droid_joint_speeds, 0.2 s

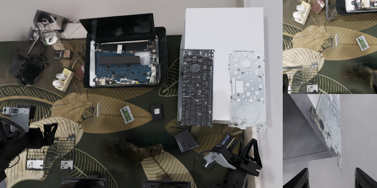R joints -68 59 33 10 -42 -83, 225 -442 388, 89 -41 -20, 4 -36 93, 55. L joints 12 78 97 -84 5 12, 279 225 444, 43 -1 -90, -3 -100 -1, 98. Camera 282 -194 1091, 15 12 -98, 0 -99 -12

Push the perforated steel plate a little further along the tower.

[0.09, 0.04, 0.42, -0.85, 0.35, 0.30, 0.57, 0.00, 0.00, 0.00, 0.00, 0.00, 0.00, 0.00]
